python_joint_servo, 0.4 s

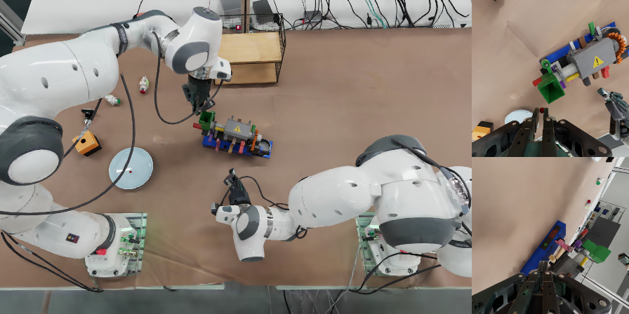R joints 77 37 12 -116 -95 111 33, 222 64 85, 90 20 -40, 25 51 82, 0. L joints -19 15 -23 -105 5 100 -4, 402 185 247, -24 23 -94, -64 -76 -2, 8. Camera -57 34 1055, 33 2 -94, -1 -100 -2
right.servo_j([1.346, 0.644, 0.207, -2.029, -1.652, 1.930, 0.583])
right.gripper.move(0.000)
left.servo_j([-0.327, 0.264, -0.410, -1.824, 0.094, 1.745, -0.064])
left.gripper.move(0.008)

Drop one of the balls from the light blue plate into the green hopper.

left.servo_j([-0.354, 0.344, -0.422, -1.750, 0.102, 1.717, -0.075])
left.gripper.move(0.000)
